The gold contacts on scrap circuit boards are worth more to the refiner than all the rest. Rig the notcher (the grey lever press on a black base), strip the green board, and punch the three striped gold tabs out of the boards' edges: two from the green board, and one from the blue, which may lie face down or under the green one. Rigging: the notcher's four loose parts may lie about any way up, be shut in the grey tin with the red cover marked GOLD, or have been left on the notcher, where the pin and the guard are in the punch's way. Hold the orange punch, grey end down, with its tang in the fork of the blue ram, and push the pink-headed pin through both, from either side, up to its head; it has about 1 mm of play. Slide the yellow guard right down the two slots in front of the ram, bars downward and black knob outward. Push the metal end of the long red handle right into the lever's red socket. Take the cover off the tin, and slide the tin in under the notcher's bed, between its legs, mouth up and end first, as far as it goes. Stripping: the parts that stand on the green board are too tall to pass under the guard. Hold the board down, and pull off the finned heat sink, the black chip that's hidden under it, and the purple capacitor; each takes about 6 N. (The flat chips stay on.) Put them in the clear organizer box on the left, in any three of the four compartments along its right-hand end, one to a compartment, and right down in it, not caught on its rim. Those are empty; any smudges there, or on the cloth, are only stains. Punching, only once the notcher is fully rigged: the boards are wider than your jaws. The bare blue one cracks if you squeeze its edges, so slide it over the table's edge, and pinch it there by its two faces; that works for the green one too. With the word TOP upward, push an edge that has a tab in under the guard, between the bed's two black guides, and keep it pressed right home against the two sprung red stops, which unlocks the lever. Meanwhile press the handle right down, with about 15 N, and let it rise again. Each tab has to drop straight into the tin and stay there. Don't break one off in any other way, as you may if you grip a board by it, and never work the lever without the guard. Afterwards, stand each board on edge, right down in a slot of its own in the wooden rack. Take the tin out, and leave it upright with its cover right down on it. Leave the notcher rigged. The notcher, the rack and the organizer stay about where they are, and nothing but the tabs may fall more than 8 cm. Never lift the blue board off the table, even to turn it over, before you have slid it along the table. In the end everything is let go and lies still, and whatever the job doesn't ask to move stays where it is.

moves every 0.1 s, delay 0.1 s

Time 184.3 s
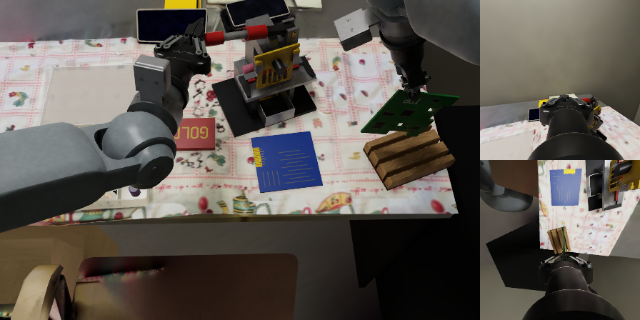C562 R581674373538592503488501599004e570557297 L488653402523518596597499476002e401602286

R503505500504488489497
R504504499503488488497
R505504500503489488497
R505506499503491490497e503504503
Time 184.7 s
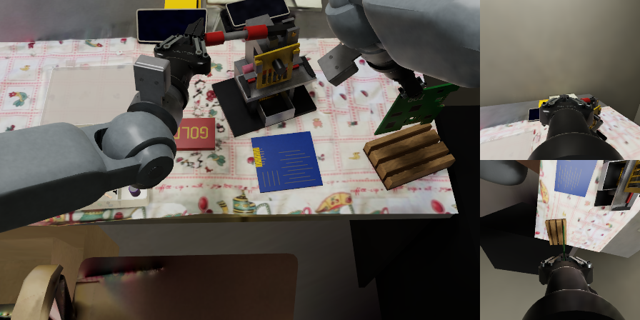C562 R584674375555582519469499595004e568556297 L488653402523518596597499476002e401602286

R504510498501495494497e513509505
R499516494
R500514497
R501510499
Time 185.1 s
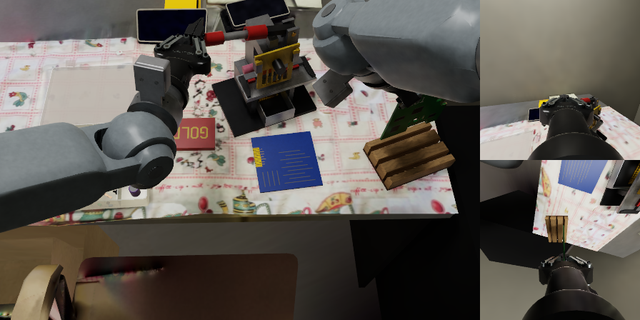C562 R585677375559577524463500593004e569558298 L488653402523518596597499476002e401602286

R501509499e512508504
R501508500e513509504
R500510498
R501508499
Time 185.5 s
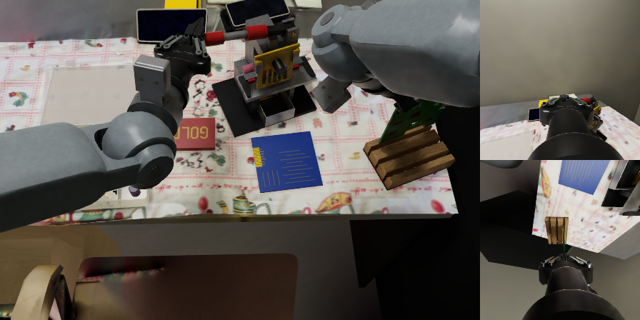C562 R585680375559577524463500593004e572561300 L488653402523518596597499476002e401602286

R501505500
R501502500
hold
hold
